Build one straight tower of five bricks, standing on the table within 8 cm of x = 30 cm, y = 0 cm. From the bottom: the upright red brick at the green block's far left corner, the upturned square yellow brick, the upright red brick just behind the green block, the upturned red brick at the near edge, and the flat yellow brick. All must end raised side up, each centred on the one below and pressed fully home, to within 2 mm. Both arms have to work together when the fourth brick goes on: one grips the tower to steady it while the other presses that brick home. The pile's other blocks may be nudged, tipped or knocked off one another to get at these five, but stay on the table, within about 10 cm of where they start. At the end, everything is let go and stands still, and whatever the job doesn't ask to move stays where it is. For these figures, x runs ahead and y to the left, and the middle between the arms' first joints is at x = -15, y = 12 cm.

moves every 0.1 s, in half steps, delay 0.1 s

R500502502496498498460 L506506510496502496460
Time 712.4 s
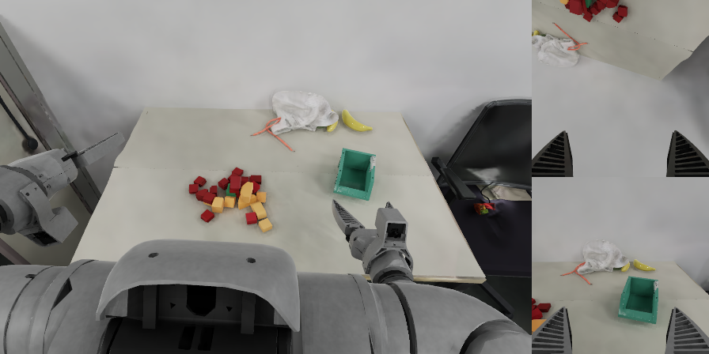C547 R563648365506534594600498495119e568610200 L417606368507535594405532496119e394632238

R502506502492494496460 L513512517492502492460
R500506504490494496460 L511514522490502490460e446440491
R498506504490494496477 L511512522488502491477e443430485
R500502506490494496485 L515518519486504491486
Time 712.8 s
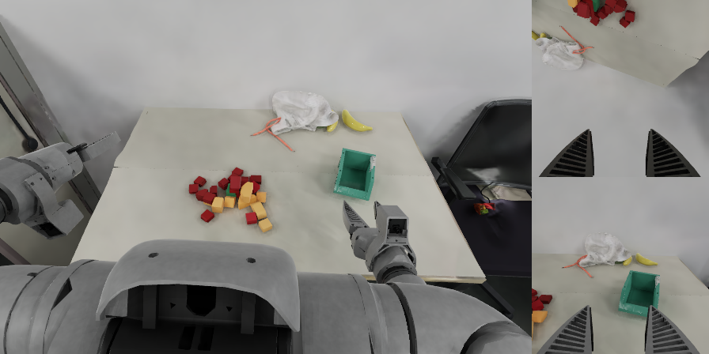C547 R563650365504539592600496497066e569612202 L419607372510538592407536496066e389628238

R500502504494494498500 L511512514492502494500
R498500504494494496500 L509512514494502496500e468448493
R500506502492496496500e533518526 L511514518492502494500e462434494
R500502504492496496500e539518530 L513520519488502495500
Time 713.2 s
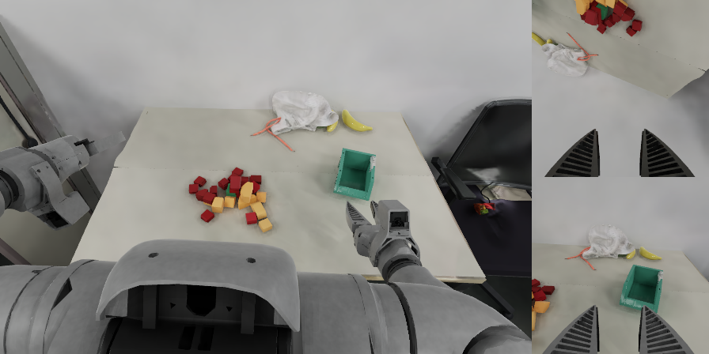C547 R563651365501545589600494502051e573617206 L422610375515544589409541495051e380617239

R500504504492494496500 L515520521488504495500
R500502506492494496500 L515516521490504494500
R500502506492494496500 L515516521490502492500e467442520
R500500506496496496500e535504526 L511510514492500494500e476444507
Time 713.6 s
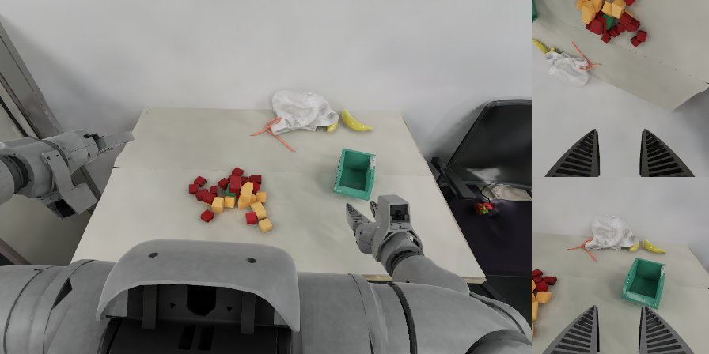C547 R563652366499551586600493506051e580621213 L425613380519549585411545494051e373607243

R502500504496496496500e539496524 L511516514492502496500
R502504502494496498500 L515516517492502496500
R504508502492496496500 L517516519490502496500
R506504506492496496500 L515518519490502496500e477452531
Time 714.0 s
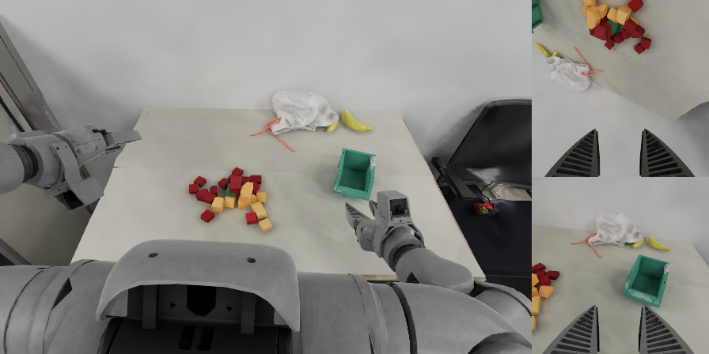C547 R563652366497554584599492509051e586622218 L427616383521554582412547492051e368599247

R506502506492496496500e544494538 L515518519490502494500e481452529
R506502506494496494500e546486534 L515520519490502494500
R502504504494494494500 L517518519490502494500
R502504504496496498500 L515510513494502496500
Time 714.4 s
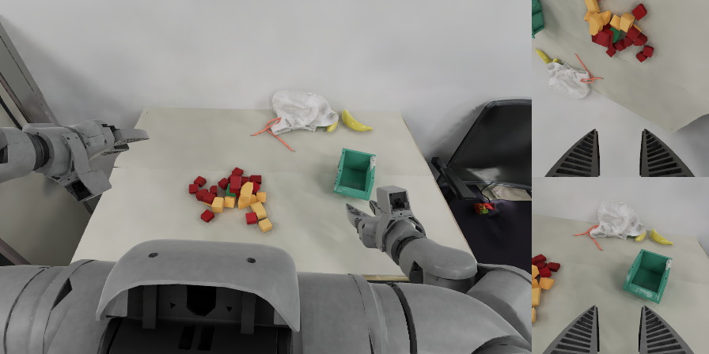C547 R564653366496559581599490512051e594622225 L429620387523559578413549489051e365591253

R506504504496496498500 L513510513494502498500
R504504502492496498500 L517516517492502496500
R502504502492496496500e538484538 L517516519490502496500e492460536
R506502506494496494500 L517514519492502496500e494460536
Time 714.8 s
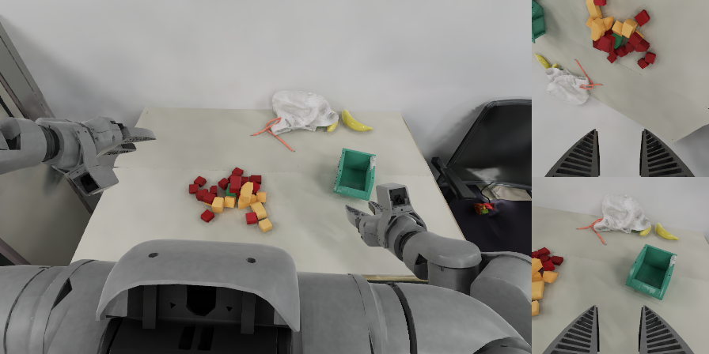C547 R564654367494563578598490515051e599620230 L432623390525562574414550487051e363587260

R502504504492496496500 L517520519490502496500
R504504504492496496500 L519522517490500496500
R506502506494494496500 L519518519490500496500
R504502504496496496500 L515512513494502498500
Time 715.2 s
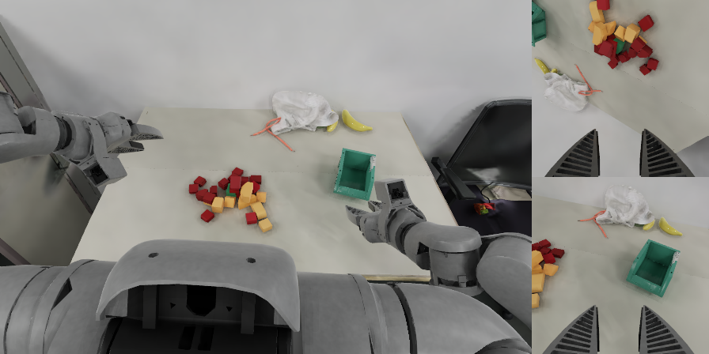C547 R564655367494567574598488519051e605617237 L435626394527566570415551485051e362580267

R502504502494496496500e521478521 L513512515494502498500
R504504504494496496500 L515516515492500498500
R504506502492496496500 L517518517492500496500
R502506502492496498500 L517520519490500496500
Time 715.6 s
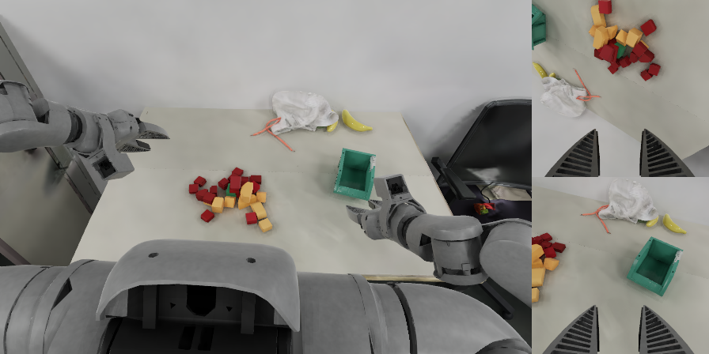C547 R565656368493570571597487522051e609613242 L437629397528569566416551482051e363576273

R504504502492496496500 L517520519490500498500
R504504502492496496500 L517518519492500498500
R506504504494496496500 L517518517492502498500
R504502504496496496500 L513512513494500498500
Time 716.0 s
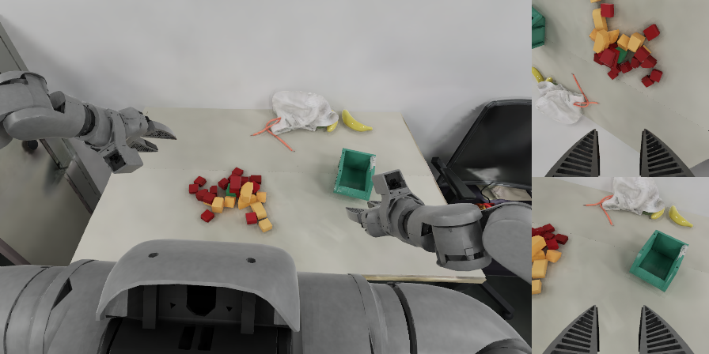C547 R565657368492574567596487526051e613609247 L440633401529573562416551479051e364571281

R502500504494496498500e515472519 L513514513492500498500
R502502504494496498500e517468523 L515514515492500498500
R500510498492496498500 L514488535498500500500e502520550
R498508498490496498500 L518476543500500500500e503520558
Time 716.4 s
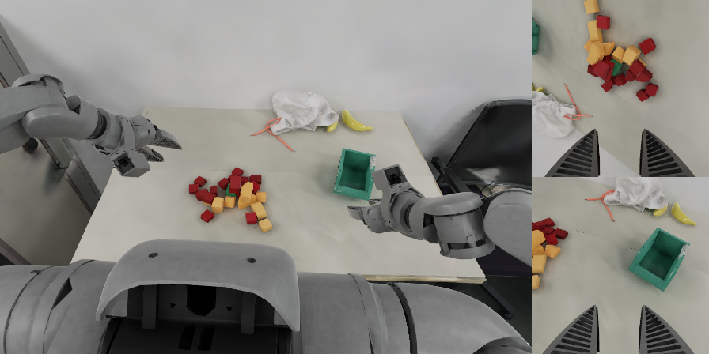C547 R566657369492576565595486528051e615605251 L442641400529578556417549475051e365571286

R502506500490494496500 L520476545498500500500e503514562
R504506502492494496500 L522474547498498498500e503532568
R502506500492496496500 L524474547498498498500e505552572
R502502502494496498500 L526468543e507548560
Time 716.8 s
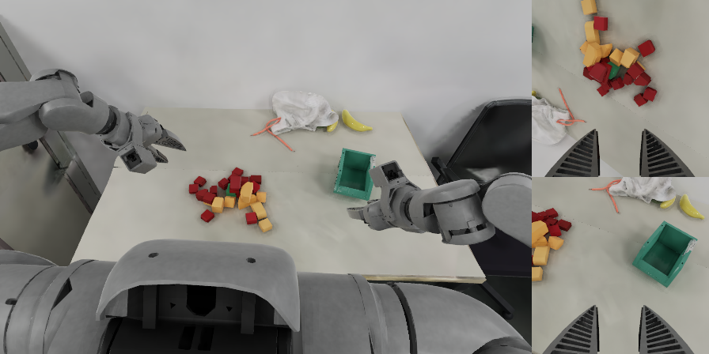C547 R566659369491580559594487532051e617601256 L443645404528581551416547472051e365576294

R504502502496496498500 L524466543504500498500
R504502504494496496500 L515498527496500500500
R506500506494496496500 L517506525494500500500
R504502504492496496500 L517504525494498500500
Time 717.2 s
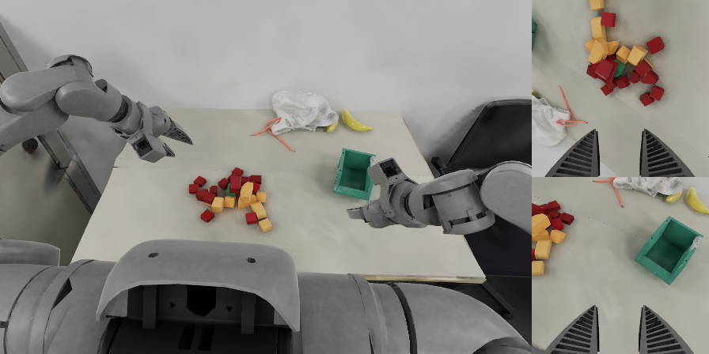C547 R566660369491583555593487535051e618598261 L447645410528583548417546469051e367585306

R502502502492496496500 L517508523494498500500e514494539
R502502504494494496500 L515510523494498500500e512482537
R502502504494494496500 L509498530496498500500
R504500506496496496500 L511498520496498498500
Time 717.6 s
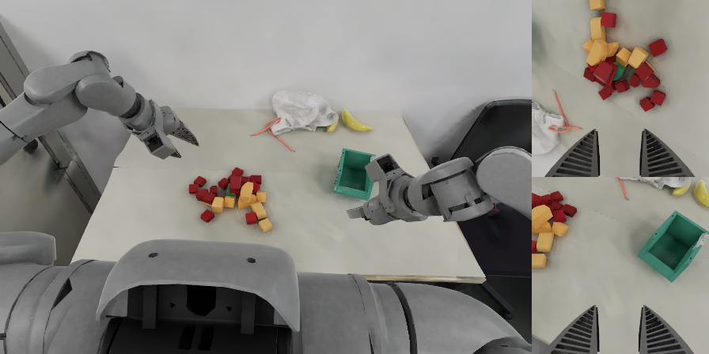C547 R566661369491586550591487539051e619595266 L450649413527586543417543465051e371586314

R502502504494498498500 L513506513494498500500
R500502500492496498500 L513516513492498502500e516482533
R502502502492494496500 L513510521492496500500
R502502502492494496500 L515502527494496500500
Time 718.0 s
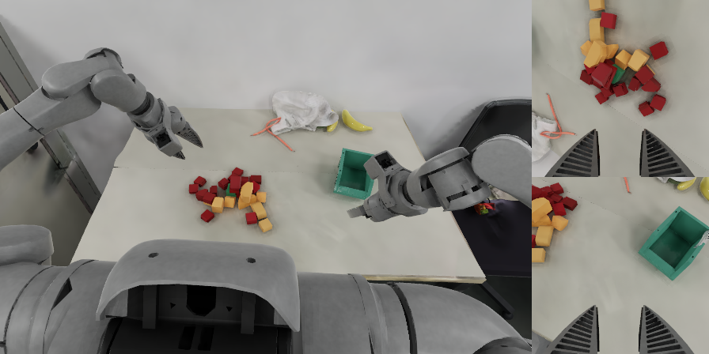C547 R567662370491588546590487542051e619592271 L452653416525589539417540462051e374586321

R502502502492496498500 L515510521492496500500
R500502502492496498500 L515506521492496500500
R500496508494496496500 L515510521492496500500
R505474528 L511502518
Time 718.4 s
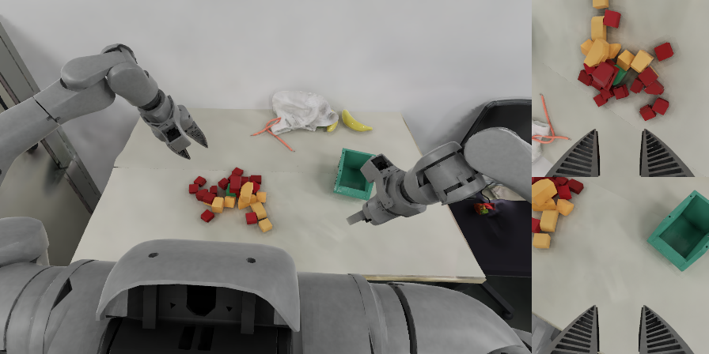C547 R566666367491592538588490546051e619592276 L454657419524591533418537457051e378583328

R506466534504496496500 L511506514494496500500e517476525
R505474528500494496500 L513516511490494502500e526472535
R507474530500494496500 L515502525492494502500
R508468534502496496500 L517506523492494502500
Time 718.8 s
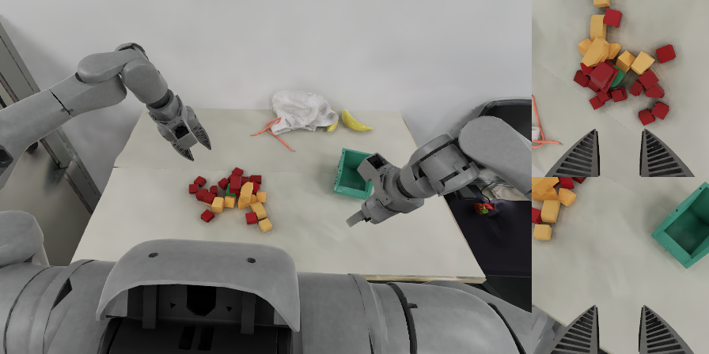C547 R567667367492594532587491549051e619594283 L456661422521593529418533453051e382579334

R505472530500496496500 L517516517490494502500
R505474528500494496500 L517514517490494502500
R504468534504496498500 L513508515494496502500
R505470530502496498500 L513508515494494502500
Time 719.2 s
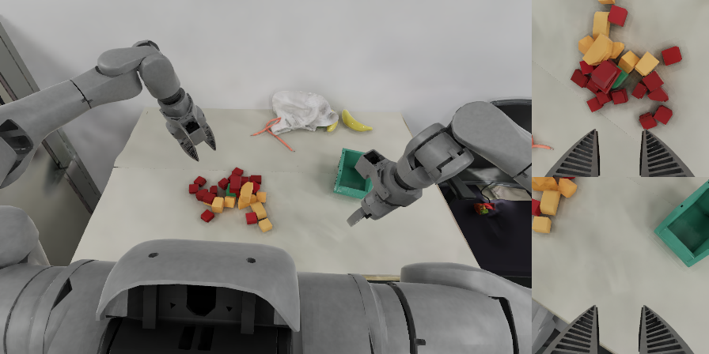C547 R567667368493596528585491552051e619593290 L459664425518596523420528448051e389577341

R507488516494494496500 L513518511490492502500e539476530
R507474530498492496500 L515516513488492505500e548472534
R508468536498490496500e498436538 L517508521490492502500
R506466536498490496500e494432540 L519512517490492502500
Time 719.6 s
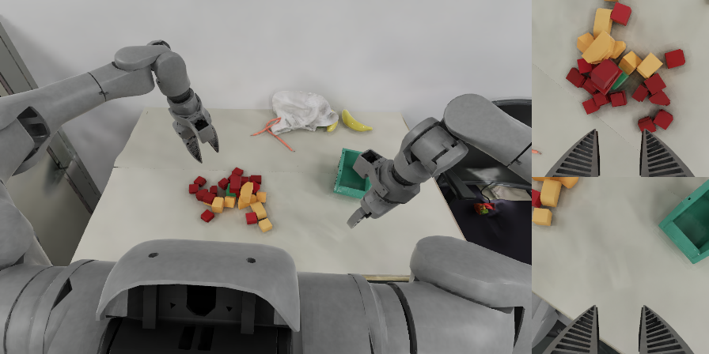C547 R568670367493598521584494554051e619588294 L461669427514598517422522442051e397573346

R508466536500492496500e494440536 L512514507492496502500
R510466538498492494500e492438538 L512510507492496504500
R510466540500492494500e490442541 L510512506490492504500e549474522
R506466542502494494500 L512508509492492504500
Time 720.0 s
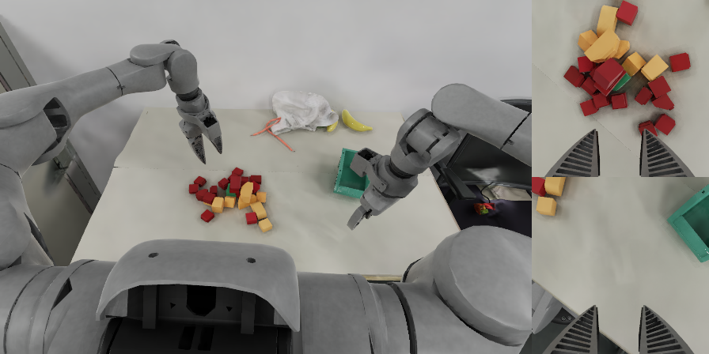C547 R568670368494599514581496559051e618581300 L462673428511599510424515437051e405571351

R503482524498496496500 L513502515496492502500
R502496510494496496500 L510510506494494502500
R504496510496496496500 L508514502492494502500e549482514
R504498508496496496500 L508510504492496502500e551480514
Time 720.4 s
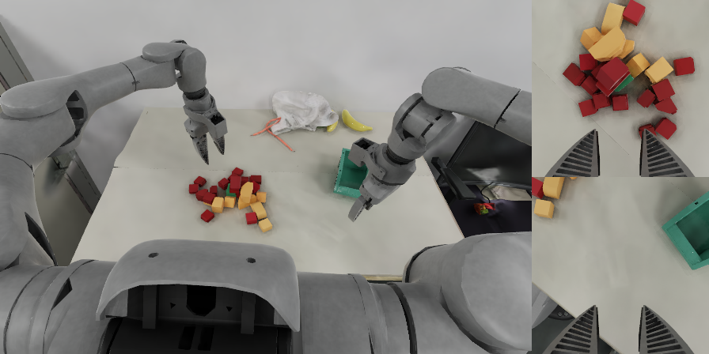C547 R569668372496599511579496562051e616574306 L464675429508599506427510432051e414569354

R504500504 L511494512
R504498504498496498500 L510498506500498502500
R504502502496496498500e493472512 L506506500498496504500
R504500504496498498500e491466514 L504508500498494504500e532482505
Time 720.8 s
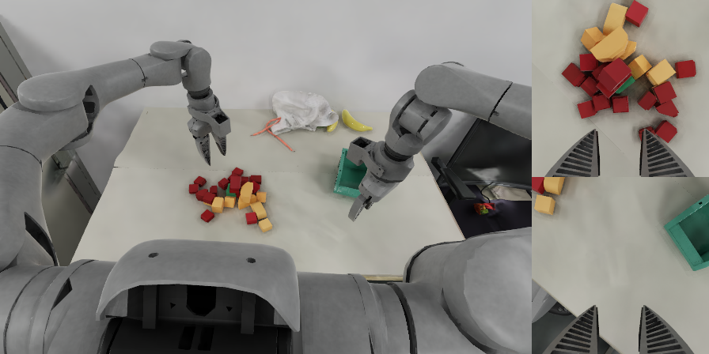C547 R569669371497600508577497564051e615571309 L465676431507600504429507430051e421567356

R501490520500498498500 L502510500498494502500e534480504
R501494516500498498500 L507494512502496502500
R502500506498498498500 L506496510500496502500
R504502504496498498500e492472510 L506504504
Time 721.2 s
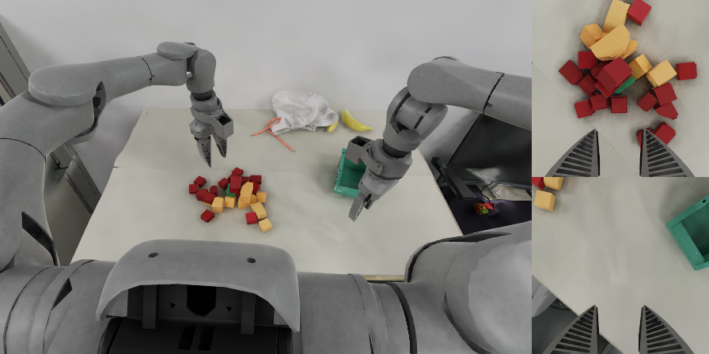C547 R569668372498600506576498565051e613567311 L465678431504600503431505428051e426565357

R504502502e490466508 L504506498498498502500
R501490516502498498500 L504506496498498502500e530488501
R501494514 L502506498e534486500
R502500506498498500500 L509492512502498500500
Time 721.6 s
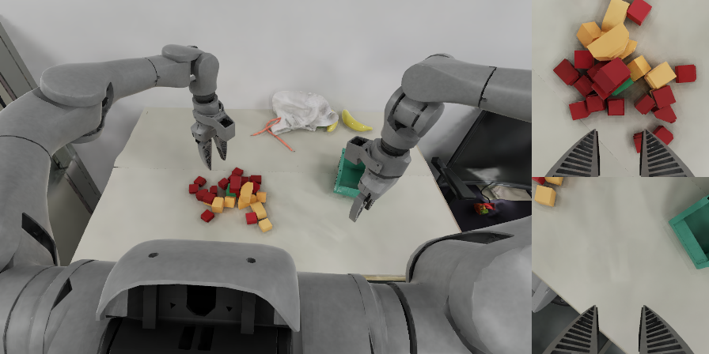C547 R569668372499600503575499566051e612562313 L465680430502600501432502426051e430565357

R504502502e488464509 L510496506500498500500
R502502498496498498500e486454511 L506504500498498502500
R497488518 L504506496
R500500500496498500500 L504506496498498502500
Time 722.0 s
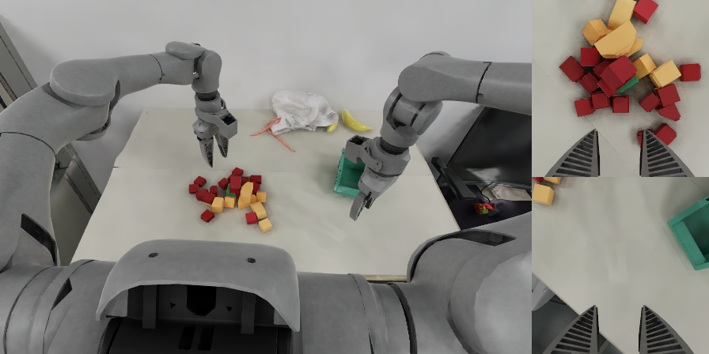C547 R570669373500600503575499566051e611559314 L466679432501600502434502425051e434564357

R502506494494498498500e484464511 L504506498e532500499
R508506496494498496500e481454513 L504506498498496502500e536500498
R500494508 L508494508
R504498504 L506496504
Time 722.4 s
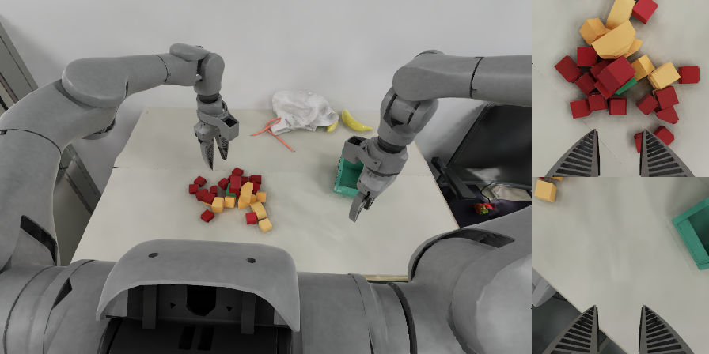C547 R569669373500600500574500567051e609555316 L466681431500600500435500424051e438564357

R506504500
R506504498
R504502500
hold
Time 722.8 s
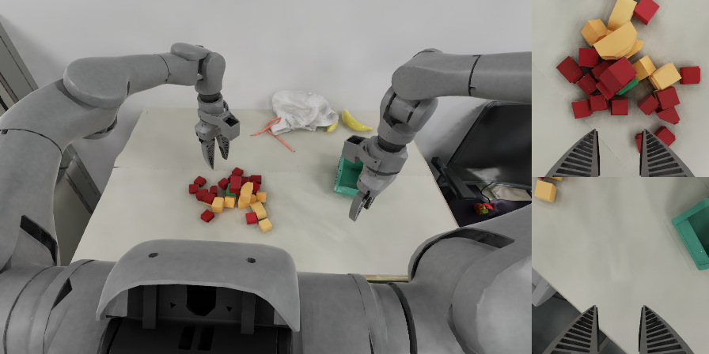C547 R569669373500600500574500567051e608553317 L466681431500600500435500424051e439564357

hold
hold
hold
L500512502500500500491
L500524504500500500491
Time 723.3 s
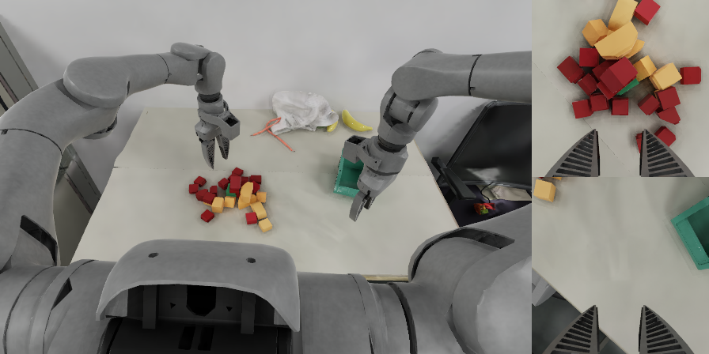C547 R570669373500600499574500567051e608553317 L466681431500600501435500424049e439565357

L500532500498502500495
L500532498
L498532496
L498532496
